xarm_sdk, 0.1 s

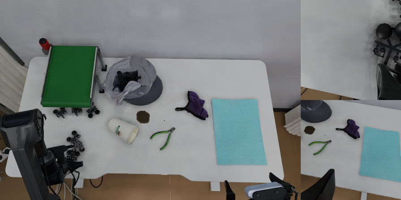R 90 -286 355, 75 9 -66, 16 -99 5, 125. L 184 347 36, 31 8 -95, 21 -98 -2, 15. Camera 43 -4 1116, 37 0 -93, 0 -100 -1
right.set_servo_cartesian([90.3, -285.7, 355.3, 175.6, -48.6, 12.7])
right.set_gripper_position(850)
left.set_servo_cartesian([184.2, 347.0, 36.3, -179.0, -18.6, 12.0])
left.set_gripper_position(105)

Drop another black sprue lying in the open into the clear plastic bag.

right.set_servo_cartesian([90.4, -285.7, 355.3, 175.6, -48.5, 12.7])
left.set_servo_cartesian([190.0, 346.9, 35.3, -178.7, -19.5, 10.9])
left.set_gripper_position(99)
